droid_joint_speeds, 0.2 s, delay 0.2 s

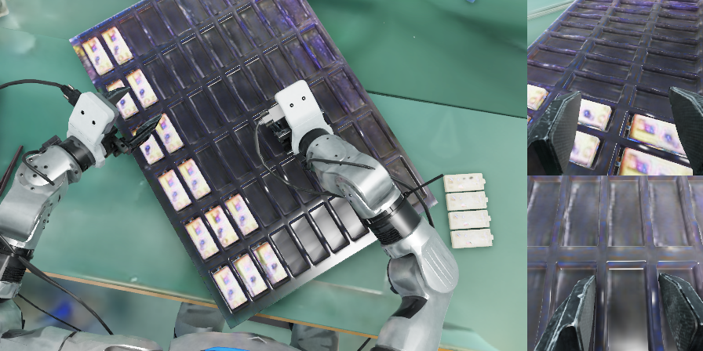R joints -74 -30 48 15 74 51 -13, 398 26 47, 57 50 -65, 67 -74 1, 43. L joints -2 89 4 -8 -75 18 -23, 344 238 107, 81 -44 -38, -50 -87 -5, 59. Camera 162 12 777, 17 3 -98, 20 -98 0

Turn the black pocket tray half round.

[-0.12, -0.09, 0.35, 0.25, -0.49, -0.54, 1.21, 0.69, 0.00, 0.00, 0.00, 0.00, 0.00, 0.00, 0.00, 0.27]
